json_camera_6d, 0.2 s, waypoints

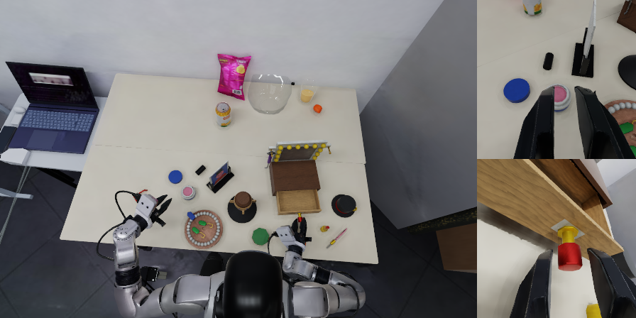R 229 231 945, 29 -73 62, 68 -30 -67, 28. L -237 132 842, 52 -50 69, 81 53 -23, 16. Camera 1001, 1 -40 -92
{"right": {"position": [0.229, 0.231, 0.945], "rotation": [-0.674, -0.617, -0.407, 0.679, -0.301, -0.669], "gripper": 0.028}, "left": {"position": [-0.237, 0.132, 0.842], "rotation": [0.254, -0.678, -0.690, 0.814, 0.535, -0.226], "gripper": 0.016}}

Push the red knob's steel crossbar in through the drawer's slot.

{"right": {"position": [0.229, 0.231, 0.945], "rotation": [-0.672, -0.616, -0.410, 0.681, -0.298, -0.669], "gripper": 0.030}, "left": {"position": [-0.237, 0.132, 0.842], "rotation": [0.251, -0.679, -0.690, 0.814, 0.534, -0.228], "gripper": 0.017}}
